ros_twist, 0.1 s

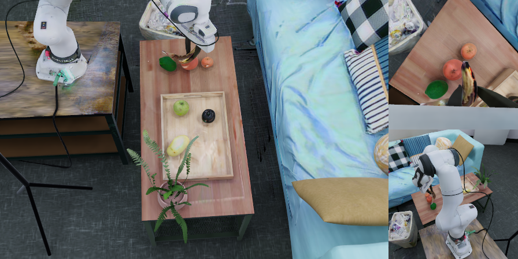R 532 40 132, -10 -17 -98, 69 -72 5, 32. Camera 529 -1137 1685, 1 46 -89, 100 -1 0

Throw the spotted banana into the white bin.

twist: {linear: {x: -0.037, y: 0.289, z: 0.002}, angular: {x: 0.14, y: -0.09, z: -0.13}}
gripper: {position: 0.000}
